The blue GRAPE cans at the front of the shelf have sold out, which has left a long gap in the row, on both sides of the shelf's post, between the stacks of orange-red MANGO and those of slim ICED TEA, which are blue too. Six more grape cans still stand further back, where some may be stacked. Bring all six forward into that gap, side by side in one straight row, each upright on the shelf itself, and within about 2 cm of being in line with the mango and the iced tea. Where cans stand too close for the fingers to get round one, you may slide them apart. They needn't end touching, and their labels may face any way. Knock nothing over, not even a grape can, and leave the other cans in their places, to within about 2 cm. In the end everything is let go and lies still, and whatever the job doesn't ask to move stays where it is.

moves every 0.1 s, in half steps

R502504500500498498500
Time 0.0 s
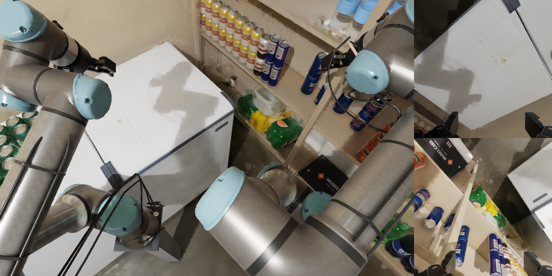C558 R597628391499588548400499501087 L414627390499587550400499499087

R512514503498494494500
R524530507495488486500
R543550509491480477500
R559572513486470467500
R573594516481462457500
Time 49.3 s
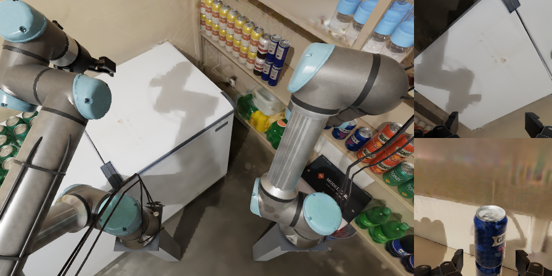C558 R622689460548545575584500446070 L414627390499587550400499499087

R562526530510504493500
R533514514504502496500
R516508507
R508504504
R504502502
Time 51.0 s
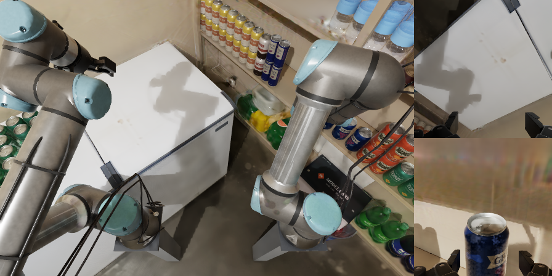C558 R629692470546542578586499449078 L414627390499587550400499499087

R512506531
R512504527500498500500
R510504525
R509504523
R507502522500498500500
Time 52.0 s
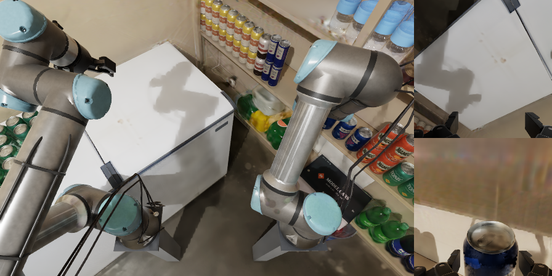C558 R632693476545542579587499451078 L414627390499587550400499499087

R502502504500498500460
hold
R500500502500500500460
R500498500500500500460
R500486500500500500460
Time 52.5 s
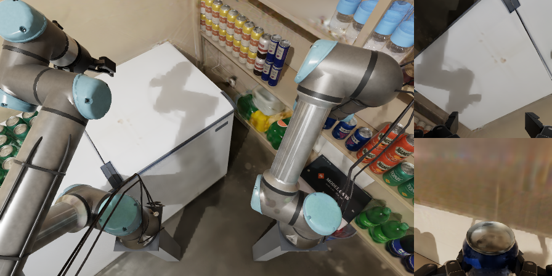C558 R632693477545542579587499451061 L414627390499587550400499499087

R500474500500500500460
R500472500
R500472500
R500480500
R500486500
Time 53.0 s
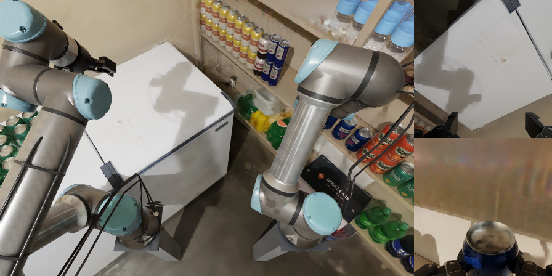C558 R632691477544542579587499451061 L414627390499587550400499499087

R498490500
R498492500
R500494500
hold
hold
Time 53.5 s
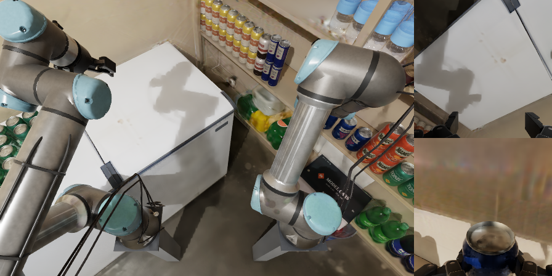C558 R632689477544542579587500451061 L414627390499587550400499499087

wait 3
R488502499
R476502497
R464502496
R456502495
R454500495
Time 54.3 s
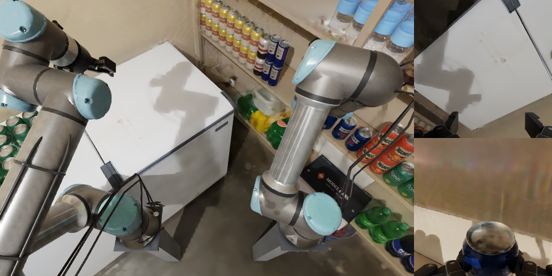C558 R629689477545542579587499451061 L414627390499587550400499499087

R452498495
R451498493
R449498493
R460498494
R460504494
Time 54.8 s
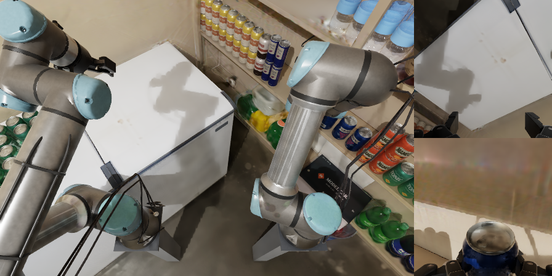C558 R621689476545542579587499451061 L414627390499587550400499499087

R462508496
R458512497
R464512496
R466520496
R468526496
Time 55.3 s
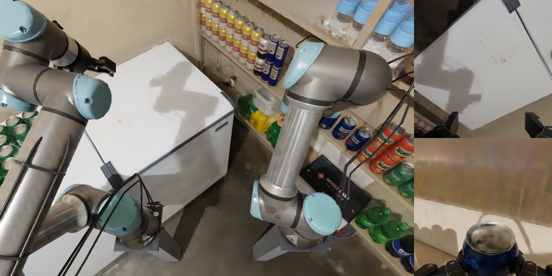C558 R616690475545542579587499451061 L414627390499587550400499499087

R466532496
R472530498
R474534498
R476538497
R478542497
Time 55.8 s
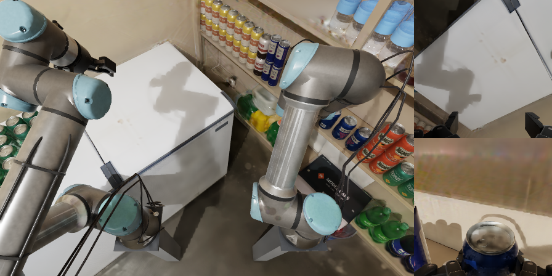C558 R611694475545542579587499451061 L414627390499587550400499499087

R478546497
R478548497
R478546497
R480546497
R482548499
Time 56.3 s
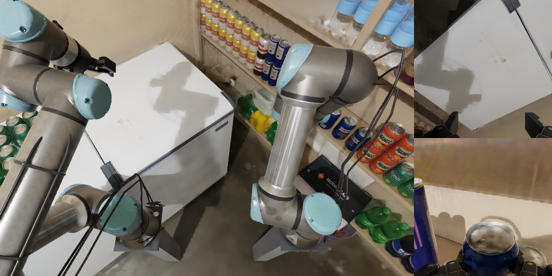C558 R608701475545542579587499451061 L414627390499587550400499499087

R482548499
R482550499
R482548499
R482548499
R482550499
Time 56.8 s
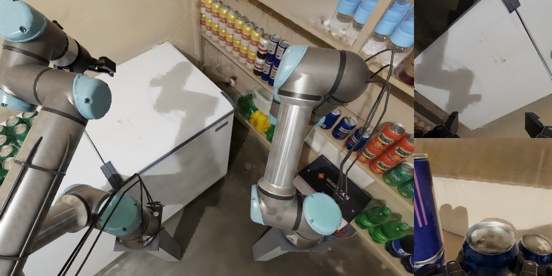C558 R606707475545542579587499451061 L414627390499587550400499499087

R484550499
R486540501
R488540501
R488542501
R488544499
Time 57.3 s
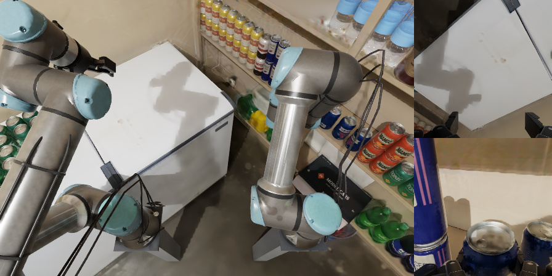C558 R603714475545542579587499451061 L414627390499587550400499499087

R488548499
R490540499
R494532498
R496524498
R498520500
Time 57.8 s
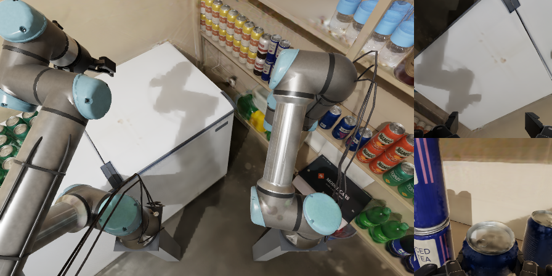C558 R602719475545542579587499451061 L414627390499587550400499499087

R500520500
R500516500
R500514500
R500510500500500500514
R500508498500500500509
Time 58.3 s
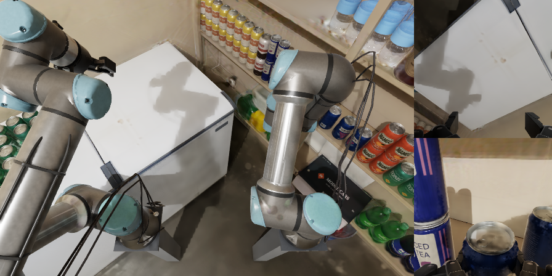C558 R602721475545542579587499451061 L414627390499587550400499499087

R500506498500500500509
R500504498500500500509
R500490498500502500508
R498480496
R498468494498504500500
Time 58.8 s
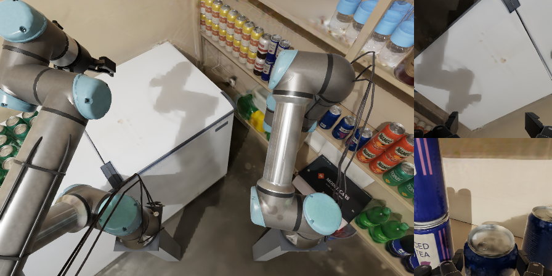C558 R602720475545541579587499451070 L414627390499587550400499499087

R498456494
R498452494498506500500
R498450494
R496450492500506500500
R496450492500506500500
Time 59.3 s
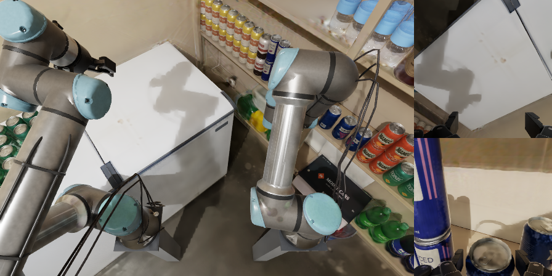C558 R602713474547542578586499449070 L414627390499587550400499499087

R496458494
R498456494500510502500
R498456494500514502500
R498454492500518500500
R498456494500518500500
